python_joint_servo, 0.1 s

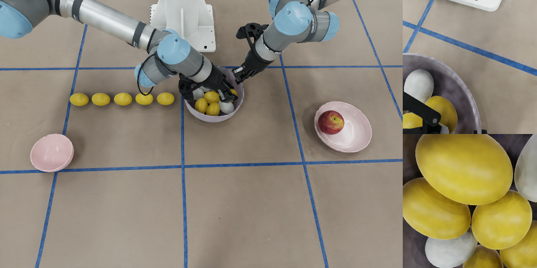R joints 21 -39 65 -32 113 167, 353 167 51, -5 64 -76, -98 -17 -8, 43. L joints -28 -105 -108 -113 -119 81, 313 193 69, -11 -26 -96, -40 89 -19, 6. Camera 851 -3 802, -42 6 -91, 5 100 5
right.servo_j([0.367, -0.674, 1.129, -0.563, 1.971, 2.919])
right.gripper.move(0.043)
left.servo_j([-0.492, -1.826, -1.892, -1.974, -2.078, 1.421])
left.gripper.move(0.006)

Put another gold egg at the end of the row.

right.servo_j([0.377, -0.699, 1.208, -0.619, 1.981, 2.917])
right.gripper.move(0.003)
left.gripper.move(0.000)
